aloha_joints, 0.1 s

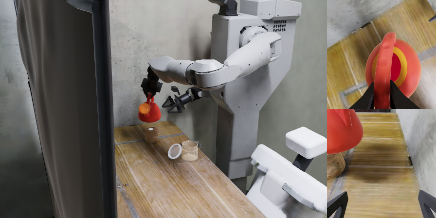R joints 51 -4 -4 135 -5 -16 1, 324 -250 117, 93 0 -38, 1 -100 0, 89. L joints 82 32 -96 -109 29 34 44, 467 -128 246, -1 -51 -86, -86 44 -25, 18. Camera 1051 1701 876, -32 -88 -34, -94 34 0
[1.435, 0.552, -1.678, -1.897, 0.498, 0.589, 0.761, 0.20, 0.888, -0.070, -0.073, 2.351, -0.095, -0.283, 0.010, 0.99]

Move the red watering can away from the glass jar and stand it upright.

[1.450, 0.469, -1.687, -1.728, 0.467, 0.438, 0.861, 0.14, 0.888, -0.070, -0.073, 2.351, -0.095, -0.283, 0.010, 0.99]
